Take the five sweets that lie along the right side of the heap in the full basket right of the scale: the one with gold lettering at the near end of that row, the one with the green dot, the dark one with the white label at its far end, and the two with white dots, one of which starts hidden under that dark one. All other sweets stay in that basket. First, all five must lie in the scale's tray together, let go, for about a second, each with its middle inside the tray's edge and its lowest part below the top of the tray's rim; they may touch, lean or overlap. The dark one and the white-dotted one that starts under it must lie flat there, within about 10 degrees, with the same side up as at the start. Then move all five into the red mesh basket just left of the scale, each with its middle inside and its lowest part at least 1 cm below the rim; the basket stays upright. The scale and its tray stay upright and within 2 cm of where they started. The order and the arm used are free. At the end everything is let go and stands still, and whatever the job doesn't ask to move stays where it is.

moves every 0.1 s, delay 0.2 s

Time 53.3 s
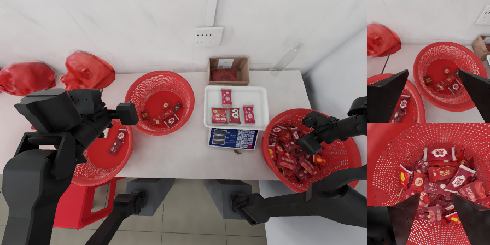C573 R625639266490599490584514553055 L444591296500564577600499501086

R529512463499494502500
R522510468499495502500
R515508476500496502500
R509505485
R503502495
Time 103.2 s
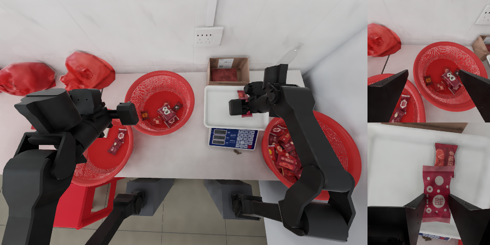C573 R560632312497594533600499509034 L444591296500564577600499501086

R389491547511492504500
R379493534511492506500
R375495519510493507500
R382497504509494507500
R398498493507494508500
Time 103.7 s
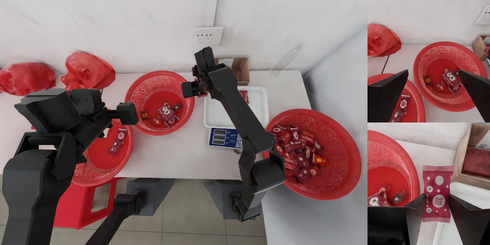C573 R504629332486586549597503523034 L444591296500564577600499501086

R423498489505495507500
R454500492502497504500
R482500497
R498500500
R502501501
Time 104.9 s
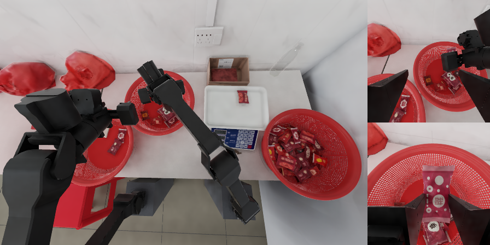C573 R470631329475581554595509531034 L444591296500564577600499501086

R492513500500493498500
R492513500500493498500
R492513500500493498500
R492514500500493497500
R491512500500493498500
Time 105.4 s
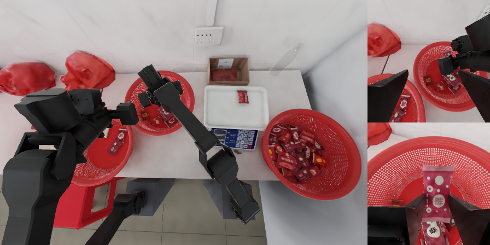C573 R467636329472582551591506541034 L444591296500564577600499501086

R492512499500493498500
R492512500500493498500
R493513500500494498500
R492513499501493498500
R492512499501493498500
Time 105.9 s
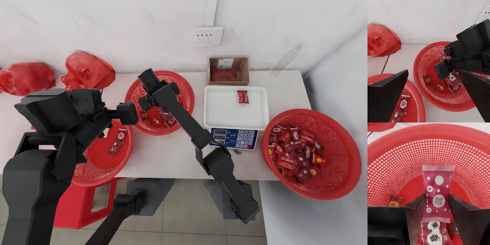C573 R463643329469583547586502552034 L444591296500564577600499501086

R492513500501493498500
R493514500500494498500
R493513500500494499500
R496513500500496499500
R498515500499499499500
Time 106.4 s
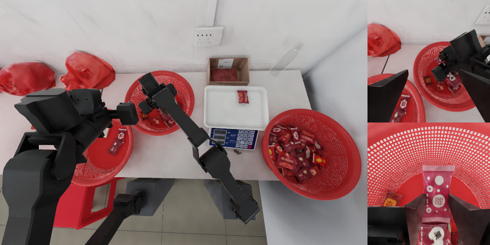C573 R460649328466583544579500561034 L444591296500564577600499501086

R500513499
R500509499
R500505500
R500503500
R500502500500500500517
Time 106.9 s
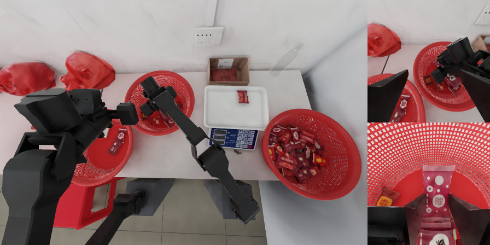C573 R459654328466584543578500562034 L444591296500564577600499501086

R500502500500500499517
R500500500500500500511
hold
R500496500
R500489500
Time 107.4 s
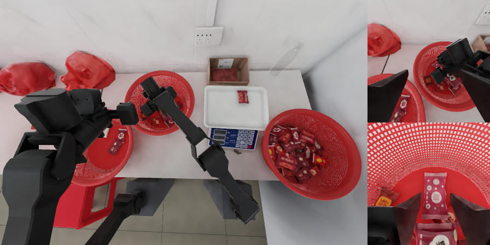C573 R459655328466584543578499562049 L444591296500564577600499501086

R500485500501500501500
R502486501
R502486500501503502500
R504486500500505503500
R505488499499506503500
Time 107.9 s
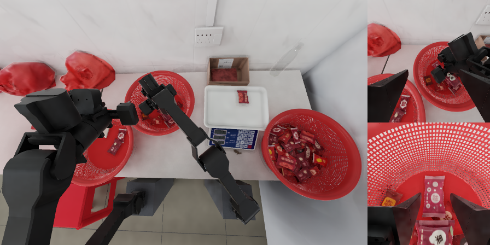C573 R460648328466583544579500561049 L444591296500564577600499501086

R506487500499506502500
R506487500500507502500
R505486500500507502500
R505487500500506503500
R506487500500506503500
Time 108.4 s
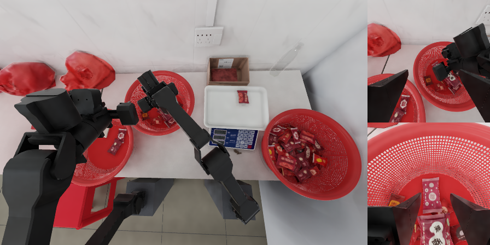C573 R462642328468582548586503552049 L444591296500564577600499501086

R505487499500506503500
R506487500500507503500
R506487500500506502500
R505486500500506503500
R506487500500506503500
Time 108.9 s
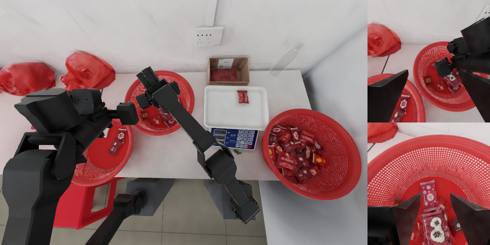C573 R465635328470580552591507542049 L444591296500564577600499501086

R506487501501507503500
R506487501501507503500
R506487500500506503500
R506486499500506503500
R505487499500506502500
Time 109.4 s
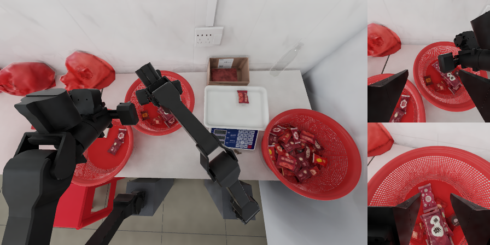C573 R468628329472578556594512531049 L444591296500564577600499501086

R503492501500504501500
R501497500
hold
hold
hold
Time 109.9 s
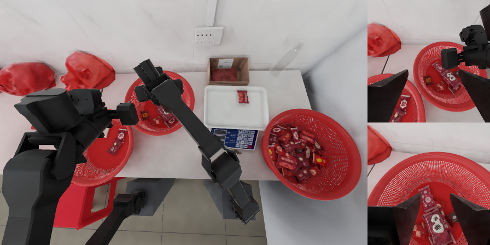C573 R469625329474578557596513526049 L444591296500564577600499501086

hold
R508501503499501499500
R533504512498503497500
R564509520495505494500
R594513523492508491500
R613515517489509490500
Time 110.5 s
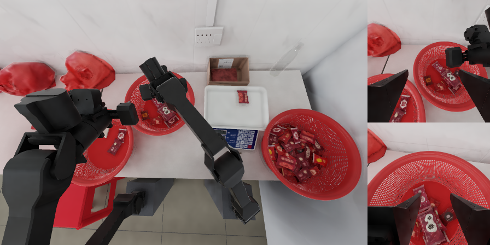C573 R481627333479581555597510522050 L444591296500564577600499501086

R625516507487510491500
R627516493486510493500
R620515481485510495500
R606513472486509497500
R586509468488507499500
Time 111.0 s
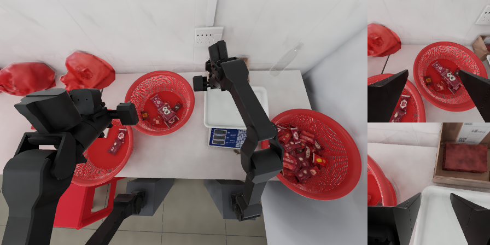C573 R542634334499593537600499503050 L444591296500564577600499501086

R564506471491505500500
R537503481494503501500
R514502492
hold
hold
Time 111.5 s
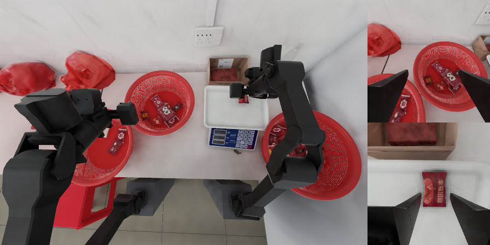C573 R570636323502597524600499495050 L444591296500564577600499501086

hold
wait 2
R500505501
R501510502
R501513502
R501513502
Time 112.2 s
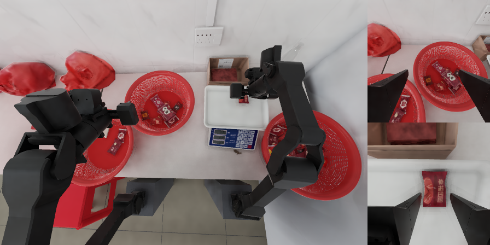C573 R570638324501597524600500496050 L444591296500564577600499501086

R501508501
R500506502
R500506502
R500506501
R501504501
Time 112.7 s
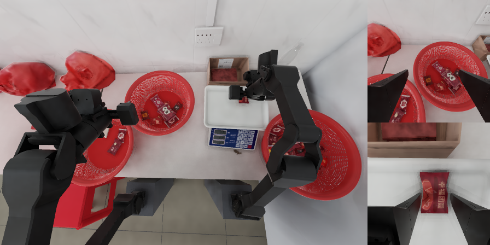C573 R570642324501597524600500496050 L444591296500564577600499501086

R500501501500499499477
R501501500500500500477
R500500500501500500490
R500501500500500500494
R500501500500500500494
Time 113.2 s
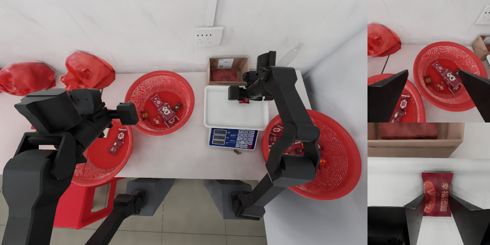C573 R570643324501597524600500496034 L444591296500564577600499501086

R500501500500500500494
R500495498500500500504
R500488497
R500485496
R498484497501498500500
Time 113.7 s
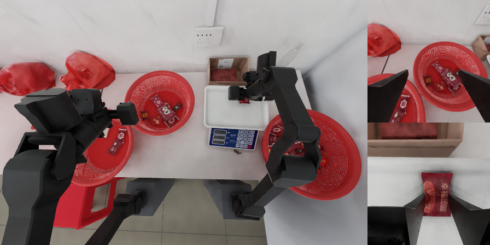C573 R570641324501597524600500496034 L444591296500564577600499501086

R497485497500494500500
R496485496500491500500
R498490497500494500500
R499496500
hold
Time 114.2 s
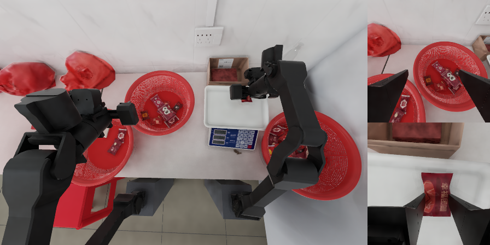C573 R569635322499597524600500505034 L444591296500564577600499501086

hold
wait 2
R493499502
R476497506502499500500
R449494510503496500500
R427492511503494500500
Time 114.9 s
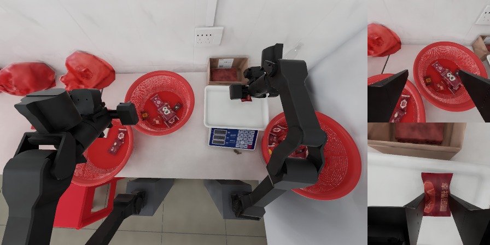C573 R565634323499597524600500505034 L444591296500564577600499501086

R409489508504492501500
R396489500504491502500
R391489490505491503500
R392489481505492504500
R401489473504492504500
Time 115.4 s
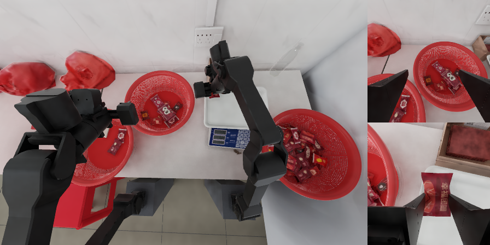C573 R519629325494595531598500519034 L444591296500564577600499501086

R416489470503493504500
R436493472502495503500
R462496482501497502500
R486498493
hold
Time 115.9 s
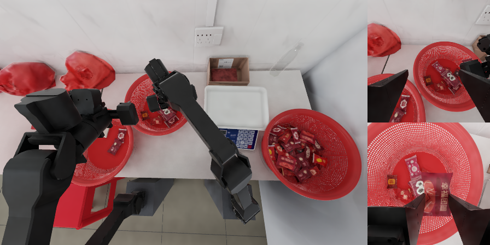C573 R481625312485592535596504529034 L444591296500564577600499501086

hold
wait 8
R498505499499498499500
R496511499499495498500
R495514499498493498500
R494513499498492498500
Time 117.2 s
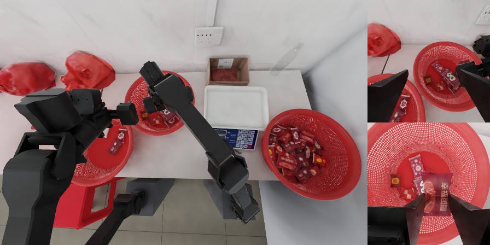C573 R481627312486593534595502532034 L444591296500564577600499501086

R493513499498493498500
R495513499498493498500
R494513499498493499500
R494513498498493499500
R495513499499493498500
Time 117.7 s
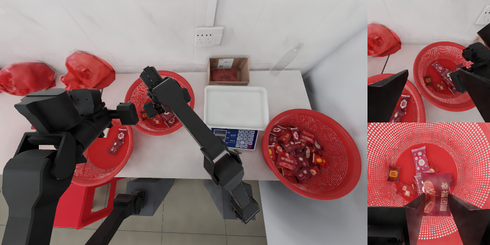C573 R478634311485595529590501544034 L444591296500564577600499501086

R495513499499493498500
R493513499499493498500
R494513499499493498500
R494512499499493499500
R494513499499493499500
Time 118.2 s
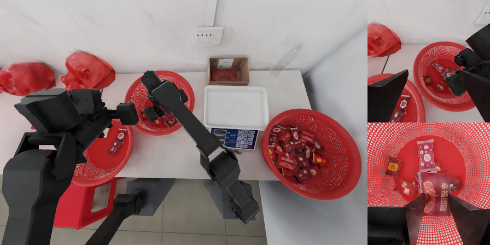C573 R476640311485596525584499554034 L444591296500564577600499501086

R494514499498494499500
R496514499499494498500
R497512500499497499500
R499513500498499498500
R499512499
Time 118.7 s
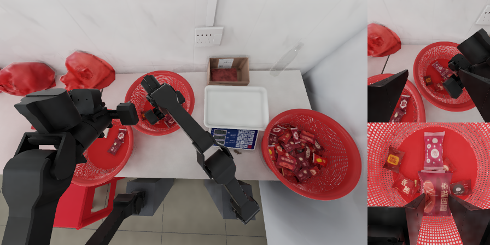C573 R474647310484596521578499563034 L444591296500564577600499501086

R499509499
R500505500
R500502500
R500500500500500500517
R499500499499500500517
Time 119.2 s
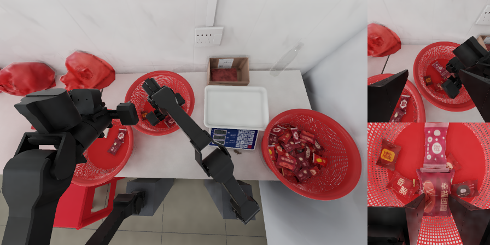C573 R474651310486597519578499562034 L444591296500564577600499501086

R500500500499500501511
hold
R499496500
R499488500502500501500
R501485500
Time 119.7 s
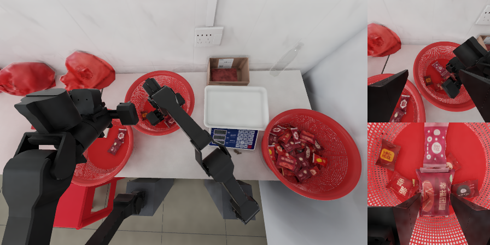C573 R474651310485597519578500562049 L444591296500564577600499501086

R501487500502500501500
R503485500501504502506
R504486500501507502506
R505487500501509502508
R506488500500509502505
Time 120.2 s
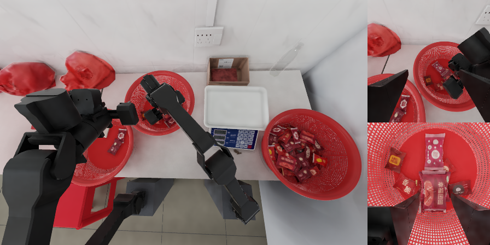C573 R474643310484596523581500559056 L444591296500564577600499501086

R506488500500509502508
R506487501500509502505
R506487501501508502508
R506487500501508501505
R506487500501509502508
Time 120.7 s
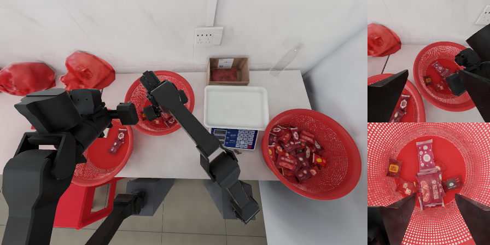C573 R477637310485595526589501546067 L444591296500564577600499501086

R507487501501509502505
R506487501502509502508
R506488501502509502505
R506487501501509503508
R506487501501509502505
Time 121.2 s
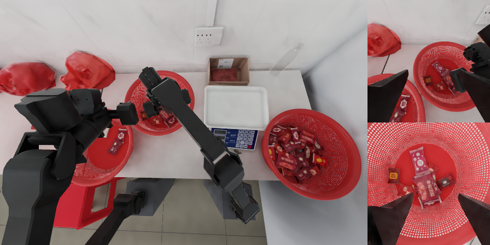C573 R480630311487594532595502531082 L444591296500564577600499501086

R504492500501505501500
R503497500
hold
hold
hold
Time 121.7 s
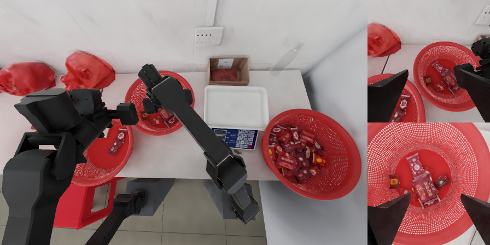C573 R481627311488593534597503524086 L444591296500564577600499501086

hold
hold
hold
hold
hold
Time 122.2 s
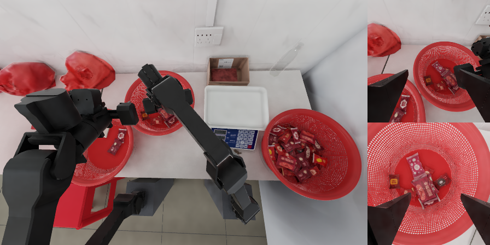C573 R481627311488593534597503524086 L444591296500564577600499501086

hold
hold
hold
hold
hold
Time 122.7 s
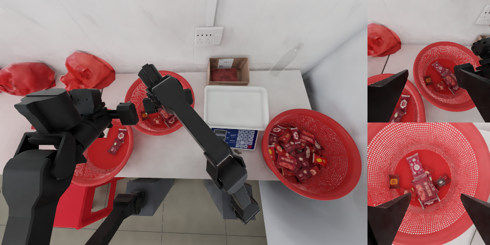C573 R481627311488593534597503524086 L444591296500564577600499501086

done
